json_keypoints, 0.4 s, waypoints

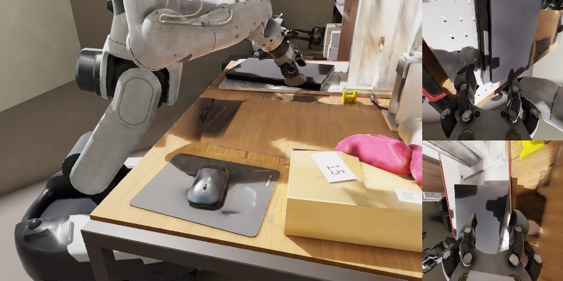R 424 -108 58, 67 21 -71, -36 -75 -55, 71. L 354 190 67, 5 -67 -74, -45 -68 58, 66. Camera 96 -1024 325, 4 89 -46, 100 -6 -4
{"right": {"points": [343.1, -132.6, 143.9, 439.9, -73.7, 83.6, 407.5, -142.0, 33.3]}, "left": {"points": [347.7, 270.8, 155.4, 335.0, 161.1, 91.9, 373.5, 219.1, 41.8]}}

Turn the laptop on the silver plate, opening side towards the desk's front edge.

{"right": {"points": [352.9, -123.6, 132.9, 449.1, -64.3, 72.4, 416.6, -131.6, 22.0]}, "left": {"points": [341.9, 263.0, 144.2, 328.5, 154.1, 79.6, 367.3, 211.9, 30.4]}}
